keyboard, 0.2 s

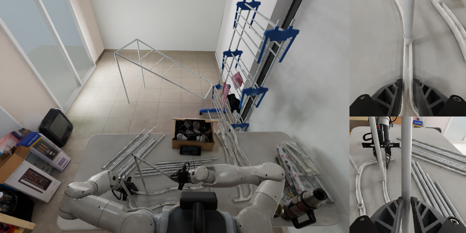R -9 1022 417, -75 63 22, 21 -9 97, 12. L -254 1183 382, 53 85 -3, -6 0 -100, 14. Camera 1196, 1 74 68, 100 -1 0

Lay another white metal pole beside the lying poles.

R> d4 f7 w8 i1 l4 x12 L> x14
